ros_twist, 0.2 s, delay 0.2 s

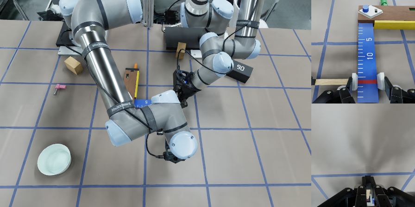R 564 104 32, -53 1 -85, -1 -100 -1, 12. L 431 110 45, 0 -50 -86, -100 1 0, 61. Camera 891 -2 803, -51 5 -86, 1 100 5

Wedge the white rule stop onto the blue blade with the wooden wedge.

right_twist: {linear: {x: -0.038, y: 0.001, z: -0.001}, angular: {x: 0.00, y: 0.00, z: 0.00}}
right_gripper: {position: 0.000}
left_twist: {linear: {x: 0.000, y: 0.000, z: 0.000}, angular: {x: 0.00, y: 0.00, z: 0.00}}
left_gripper: {position: 0.021}
